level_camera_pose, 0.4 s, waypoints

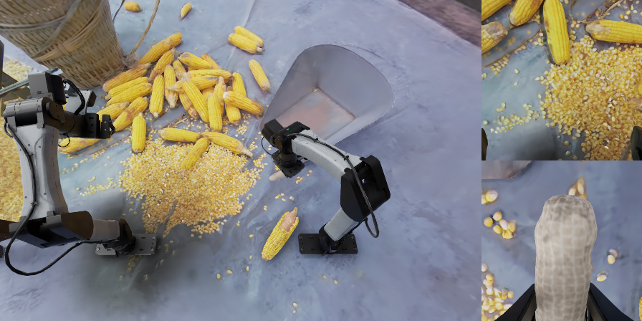R 181 857 410, 16 99 5, 57 -5 -82, 31. L -424 651 443, 1 89 46, 100 -1 0, 97. Camera 972, 1 89 46, 100 -1 0
R545714352516599505557495418031 L394663361501589546600499500097

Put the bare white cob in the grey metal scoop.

R545711354515599509558498419027 L394663361501589546600499500098
